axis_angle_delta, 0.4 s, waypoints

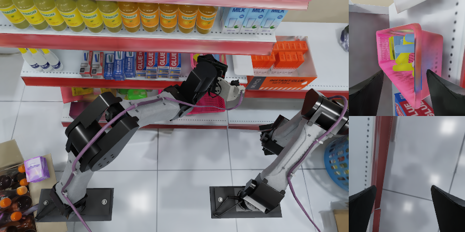R 256 -477 222, 25 -54 -80, -97 -14 -21, 80. L 438 -158 542, 73 -59 -34, -43 -1 -90, 62. Camera 9 -3 1184, 35 -5 -94, -2 -100 4

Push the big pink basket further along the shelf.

right position: 0.0 0.0 0.0; gripper: 8.0
left position: 1.2 0.1 -1.3; rotation: 1.00 -0.06 0.00 1.7; gripper: 6.2
